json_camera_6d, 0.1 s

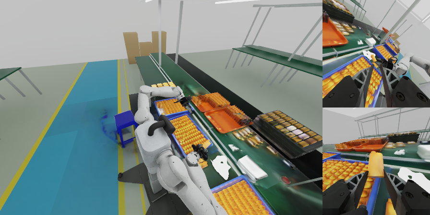R 381 346 941, 70 -17 69, 64 59 -49, 40. L 287 49 985, 52 80 -29, -47 -1 -88, 21. Camera 1024, 0 -75 -67
{"right": {"position": [0.381, 0.346, 0.941], "rotation": [0.325, -0.785, -0.527, 0.635, 0.594, -0.493], "gripper": 0.040}, "left": {"position": [0.287, 0.049, 0.985], "rotation": [0.710, -0.596, -0.375, -0.474, -0.011, -0.881], "gripper": 0.021}}

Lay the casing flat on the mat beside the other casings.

{"right": {"position": [0.386, 0.446, 0.900], "rotation": [0.518, -0.723, -0.458, 0.461, 0.686, -0.563], "gripper": 0.000}, "left": {"position": [0.287, 0.049, 0.985], "rotation": [0.711, -0.595, -0.375, -0.473, -0.011, -0.881], "gripper": 0.022}}
